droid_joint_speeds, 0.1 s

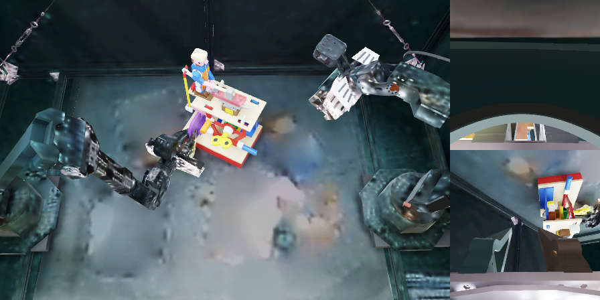R joints -41 -34 40 0 45 -1, 193 -236 231, 40 48 -78, -78 62 -2, 37. L joints 2 40 34 -60 -82 14, 199 50 57, 88 -48 0, 48 88 -2, 7. Camera -313 -21 961, 45 -1 -89, -1 -100 1

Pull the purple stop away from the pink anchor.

[0.00, 0.00, 0.00, 0.00, 0.00, 0.00, 0.33, -0.11, -0.01, 0.07, -0.10, -0.06, -0.04, 1.00]
